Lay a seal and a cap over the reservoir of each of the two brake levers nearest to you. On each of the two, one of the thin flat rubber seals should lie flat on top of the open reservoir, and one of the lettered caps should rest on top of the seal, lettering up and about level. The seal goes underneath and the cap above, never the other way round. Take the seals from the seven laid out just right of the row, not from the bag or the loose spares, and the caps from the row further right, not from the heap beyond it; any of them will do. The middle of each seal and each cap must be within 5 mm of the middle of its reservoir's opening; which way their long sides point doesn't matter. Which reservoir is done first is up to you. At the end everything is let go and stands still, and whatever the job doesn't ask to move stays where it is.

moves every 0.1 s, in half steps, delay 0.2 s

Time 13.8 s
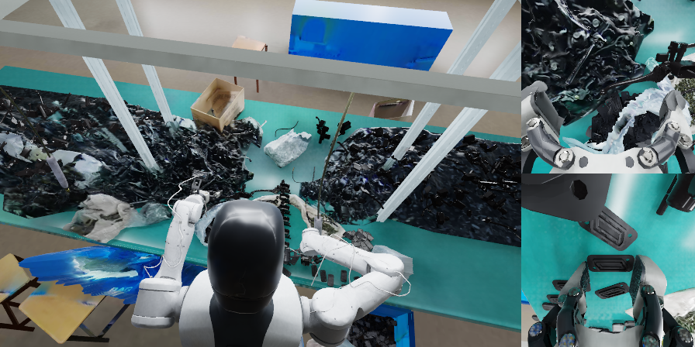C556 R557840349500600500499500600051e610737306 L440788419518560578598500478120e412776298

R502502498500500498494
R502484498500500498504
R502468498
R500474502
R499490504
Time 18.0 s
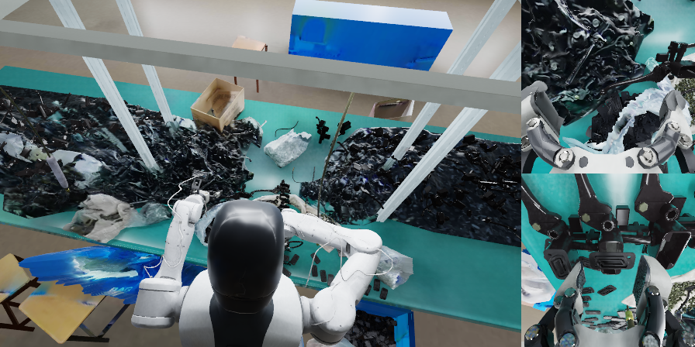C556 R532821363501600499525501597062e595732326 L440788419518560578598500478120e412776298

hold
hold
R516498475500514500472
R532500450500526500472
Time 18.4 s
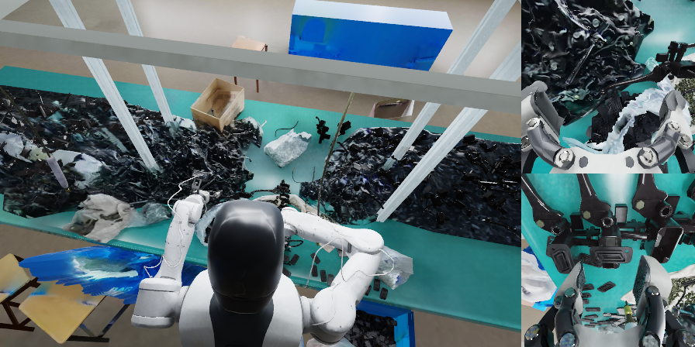C556 R532820363500600499525501597062e596731325 L440788419518560578598500478120e412776298

R532502448498522500483
R533504446498522500500
R537504443500528500500
R532506450500522500500
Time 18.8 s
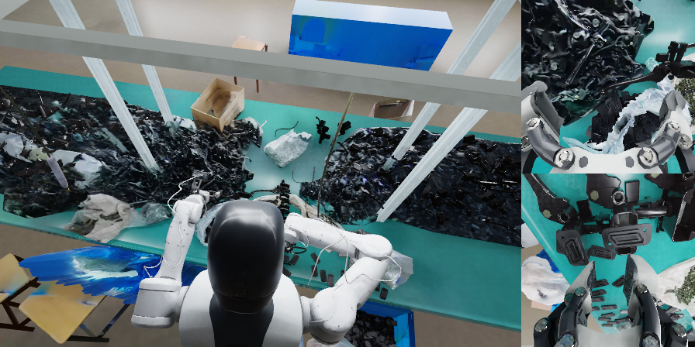C556 R537820355500600500540500592035e602731319 L440788419518560578598500478120e412776298

R534506450498522500500
R541508444498528500500e537486453
R536508451498522500500e529486458
R537508457500522500500
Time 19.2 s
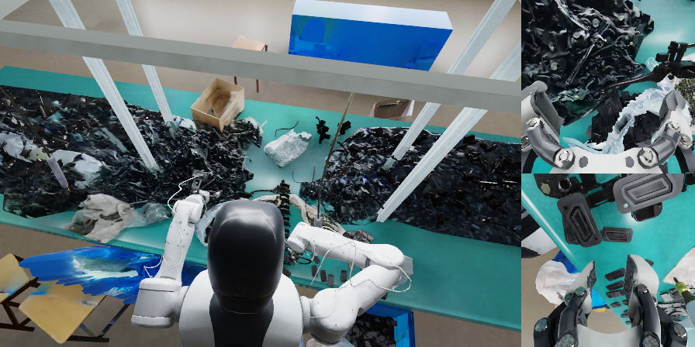C556 R546821344500600499559501581035e610730309 L440788419518560578598500478120e412776298

R545510456502528500500
R541512454498524500500
R541510456498524500500
R549512457500528500500
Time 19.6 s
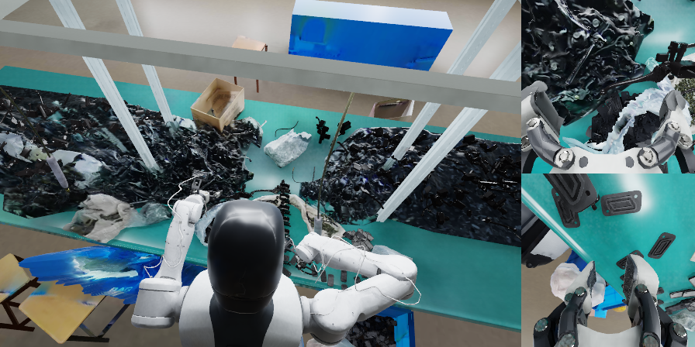C556 R554823336500600500572500569035e616728299 L440788419518560578598500478120e412776298

R544512462498522500500
R547510466498524500500
R557510466500530500500
R552512469500524500500
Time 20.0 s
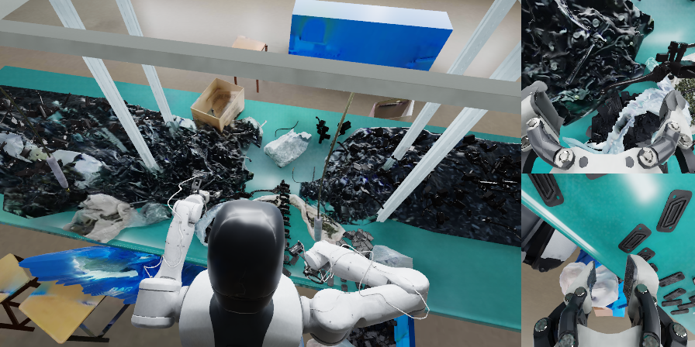C556 R563825330500600500582500557035e620726289 L440788419518560578598500478120e412776298

R553512475498524500500
R561512477498528500500
R558510484500524498500
R557510490500524500500
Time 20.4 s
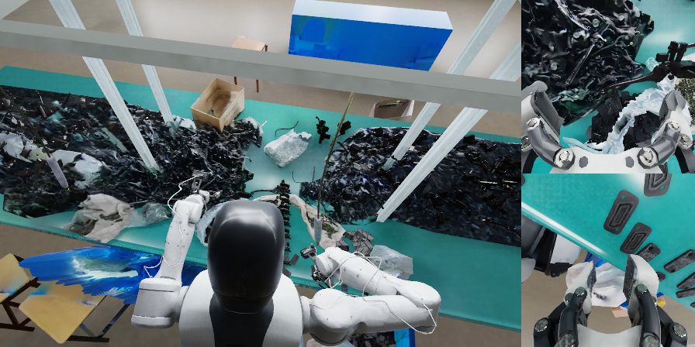C556 R575827324499600500592501538035e622723278 L440788419518560578598500478120e412776298

R564512495500530500500
R560512498500526498500
R560512506500524498500
R561512512500526500500
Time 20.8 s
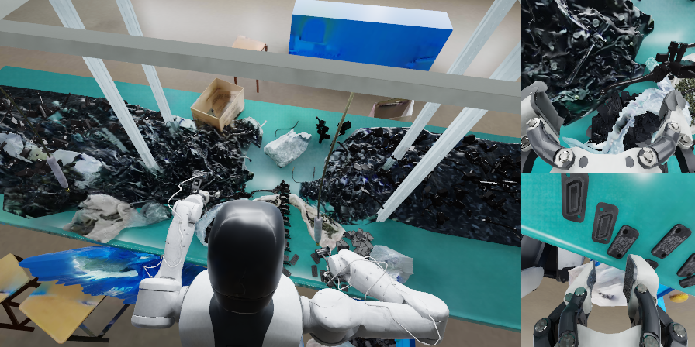C556 R587830323499600500598501521035e623720271 L440788419518560578598500478120e412776298

R559508514500524500500
R548508518500524500500
R540508520502524498500
R531506517502520498500
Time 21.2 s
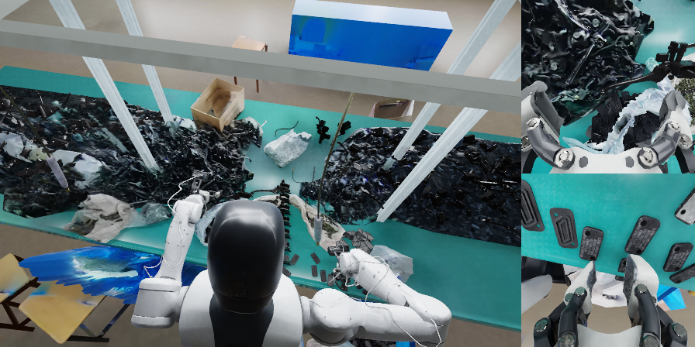C556 R597832325499600499600502505035e623720270 L440788419518560578598500478120e412776298

R522504512500514500500
R518506513500516500500
R514506512502520500500
R512506508502518500500
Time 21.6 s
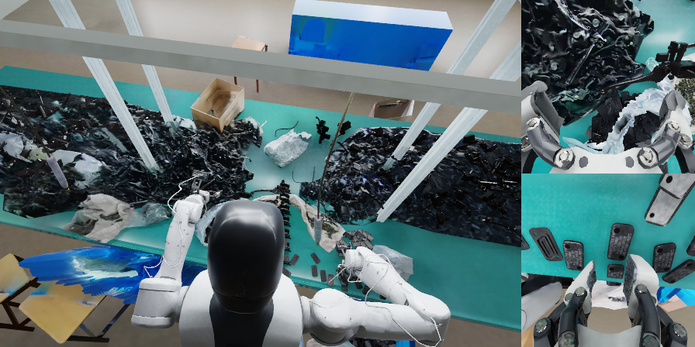C556 R603833327499600499599501490035e623720271 L440788419518560578598500478120e412776298

R511506506500514500500
R509506503500510498500
R506508501
R502510500
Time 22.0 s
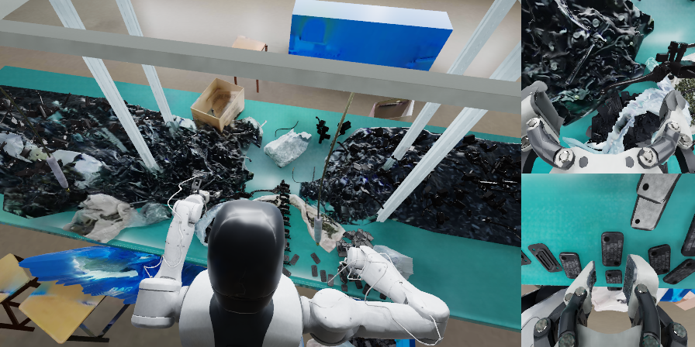C556 R605834329499600500598501480035e623721272 L440788419518560578598500478120e412776298

R502510500
R500506500
hold
hold
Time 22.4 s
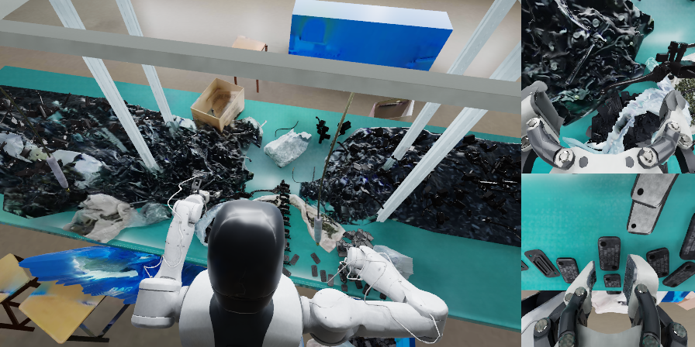C556 R606836329500600500598500478035e623721273 L440788419518560578598500478120e412776298

hold
R498510498
R497518496
R497518496
R500514498
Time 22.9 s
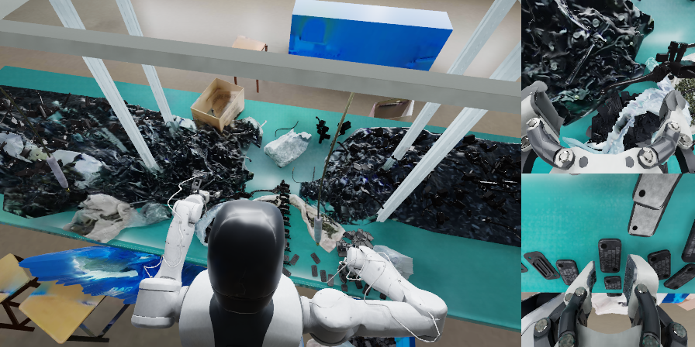C556 R605838329500600500598500478035e623722274 L440788419518560578598500478120e412776298

R500510500
R500508498
R500504498500498500482
R500502500500498500482
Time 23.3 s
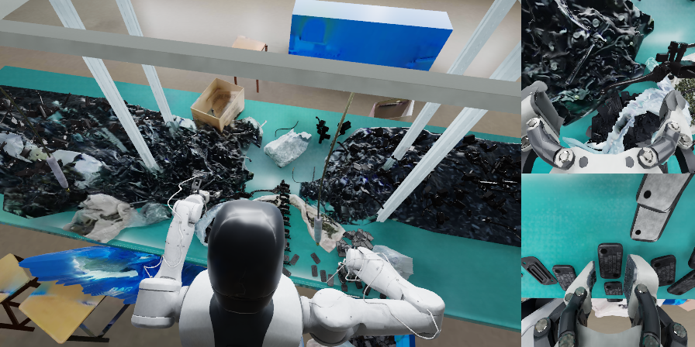C556 R605840329500600500598500478035e623722275 L440788419518560578598500478120e412776298

R502502498500500500489
R502502498500500500491
R502502498500500500491
R502502498498500500491
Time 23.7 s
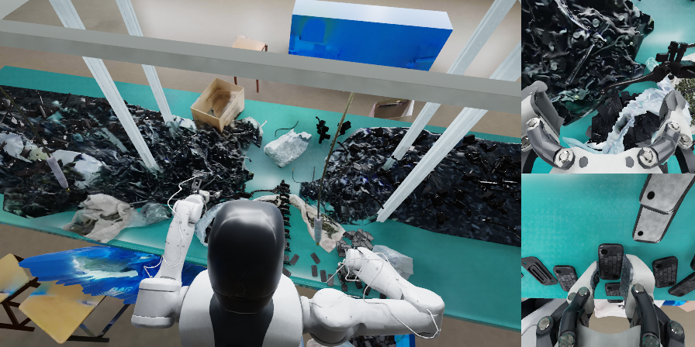C556 R605840329499600500598501479026e623722275 L440788419518560578598500478120e412776298

R502484498
R502468498
R501474504
R501490506
R500496502
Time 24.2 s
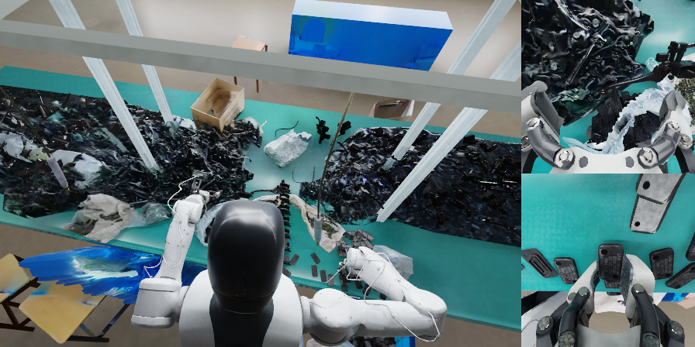C556 R605836329499600499598501479026e623721273 L440788419518560578598500478120e412776298

R500496502
R501498504
R501498504
R501498504
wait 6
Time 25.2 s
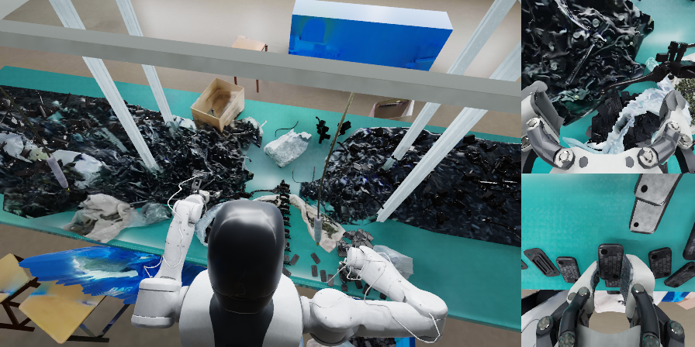C556 R605836329499600500598501479026e623721273 L440788419518560578598500478120e412776298

hold
R472488491502486500490
R446478483502472500490
R451484484498478502490
R451484488498478500490
R441478490500470500490
R448482493500476502490
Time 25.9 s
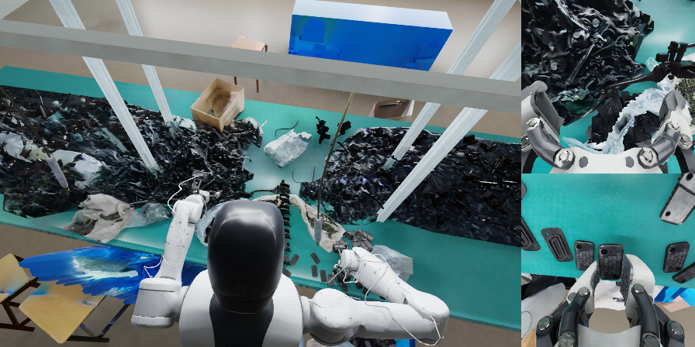C556 R597833326500600500600500494026e623721272 L440788419518560578598500478120e412776298

R450482494500476502490
R438478494500470502490
R447482497500478502490
R449482501500476502490
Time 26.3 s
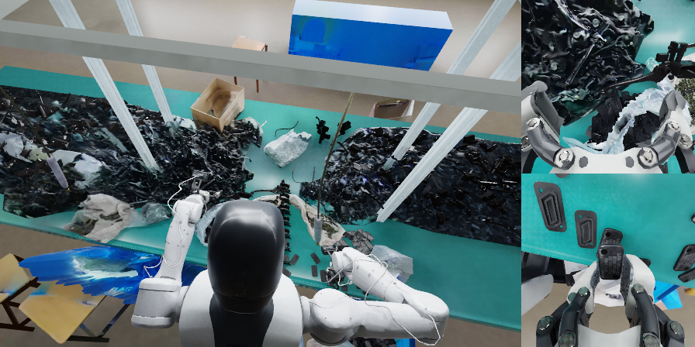C556 R587829325500600499599500513026e623721273 L440788419518560578598500478120e412776298

R440478504500468500490
R450482504500476502490
R448484507500478502490
R441480510500470500490
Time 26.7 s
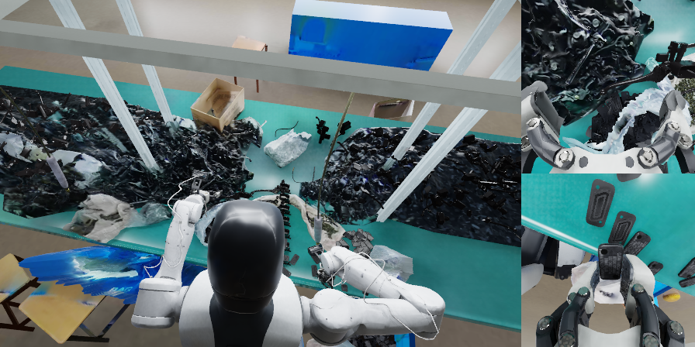C556 R575825325499600499594501533026e622722278 L440788419518560578598500478120e412776298

R449484509502476502490
R449486513502476502490e491520530
R440486516500470500490
R447490509498476502490
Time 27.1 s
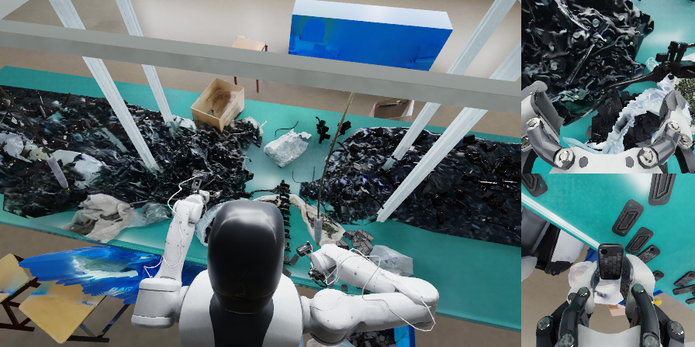C556 R566821328501600500587499550026e621725285 L440788419518560578598500478120e412776298

R449494513498476502490
R441494524500470500490
R455494522502476500490
R455496524500476502490
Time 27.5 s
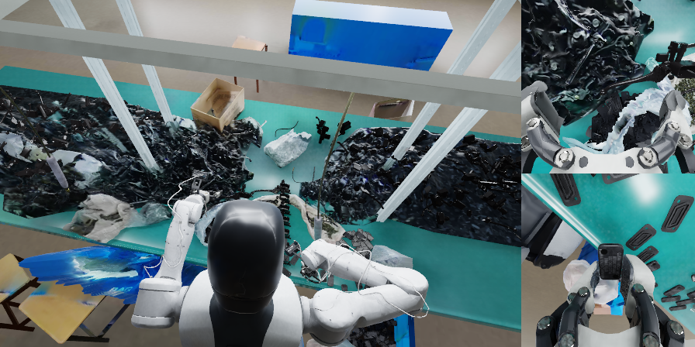C556 R554820331500600499575501566026e618729294 L440788419518560578598500478120e412776298

R446500529500470500490
R456498526500478500490
R458500527500478500490
R453500532500474500490
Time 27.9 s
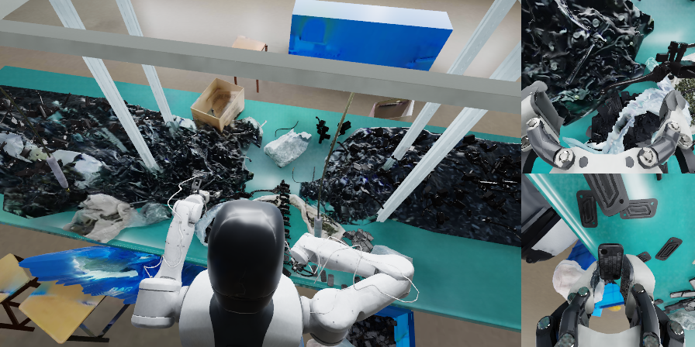C556 R544819336500600499562501578026e612732305 L440788419518560578598500478120e412776298

R458498529500478500490
R468500526500480500490
R471504523500478500490
R475504520500480500490e475484535
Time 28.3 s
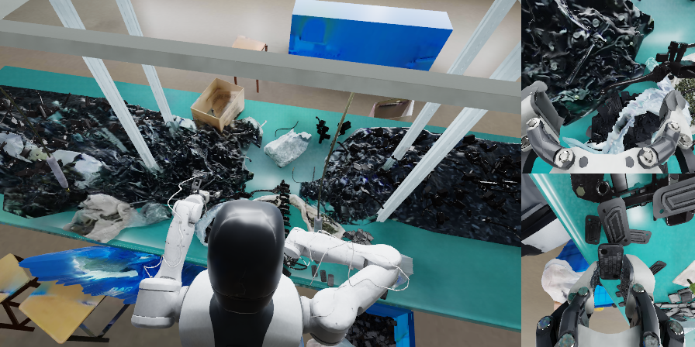C556 R536819341500600499548501588026e606732314 L440788419518560578598500478120e412776298

R482502515500486500490e481478530
R490504512502482500490
R491510508500480500490
R493512505500484500490
